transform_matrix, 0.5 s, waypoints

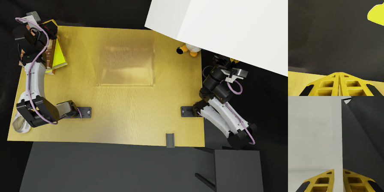R 187 -385 736, 58 -33 74, -13 -94 -32, 5. L 411 407 560, 94 -28 -21, -16 -88 45, 0. Camera -115 -3 1300, 20 -4 -98, -1 -100 4
right matrix: -0.803 -0.131 0.581 0.187 -0.089 -0.938 -0.334 -0.385 0.589 -0.320 0.742 0.736; gripper: 0.005
left matrix: 0.305 -0.160 0.939 0.411 0.393 -0.877 -0.277 0.407 0.867 0.453 -0.205 0.560; gripper: 0.000

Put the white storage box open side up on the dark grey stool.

right matrix: -0.863 -0.215 0.457 0.159 -0.125 -0.785 -0.606 -0.526 0.489 -0.580 0.651 0.635; gripper: 0.000
left matrix: 0.305 -0.158 0.939 0.411 0.393 -0.877 -0.276 0.407 0.867 0.453 -0.206 0.560
